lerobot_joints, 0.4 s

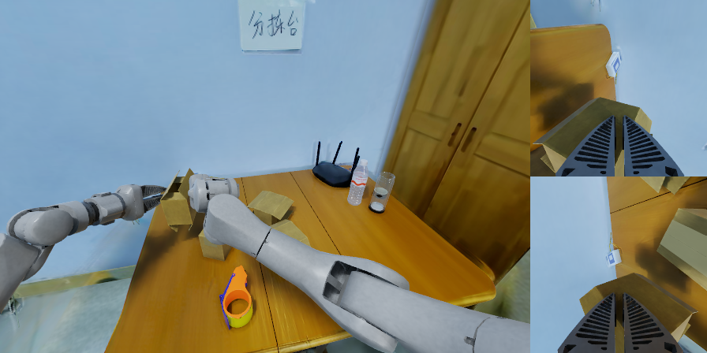R joints -10 10 -60 -80 120 45 -43, 667 269 224, 76 42 -49, -53 -3 -85, 11. L joints 55 40 -20 -99 -146 21 42, 658 381 222, 87 -30 -38, 41 2 91, 12. Base. Camera 48 24 652, 85 0 -52, 0 -100 -1
{"right_j1.pos": -10.2, "right_j2.pos": 10.2, "right_j3.pos": -59.9, "right_j4.pos": -80.4, "right_j5.pos": 119.6, "right_j6.pos": 44.7, "right_j7.pos": -43.5, "right_grip.pos": 10, "left_j1.pos": 54.8, "left_j2.pos": 39.9, "left_j3.pos": -19.5, "left_j4.pos": -98.6, "left_j5.pos": -145.6, "left_j6.pos": 21.4, "left_j7.pos": 41.7, "left_grip.pos": 10, "forward.pos": 0.0, "left.pos": 0.0, "turn_left.pos": 0.0}

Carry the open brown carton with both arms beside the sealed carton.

{"right_j1.pos": -11.5, "right_j2.pos": 10.3, "right_j3.pos": -60.4, "right_j4.pos": -78.3, "right_j5.pos": 120.6, "right_j6.pos": 44.1, "right_j7.pos": -40.1, "right_grip.pos": 10, "left_j1.pos": 55.7, "left_j2.pos": 39.6, "left_j3.pos": -18.7, "left_j4.pos": -96.1, "left_j5.pos": -144.4, "left_j6.pos": 23.5, "left_j7.pos": 38.5, "left_grip.pos": 10, "forward.pos": 0.0, "left.pos": -0.1, "turn_left.pos": 0.0}
